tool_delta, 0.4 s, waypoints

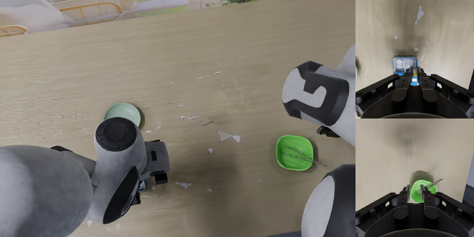R 339 850 368, 0 100 0, 21 0 -98, 24. L -108 939 239, -1 100 -2, 20 -2 -98, 11. Camera 983, 0 91 41, 100 0 0

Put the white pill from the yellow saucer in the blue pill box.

R500500500500500500499 L509494508501502499501
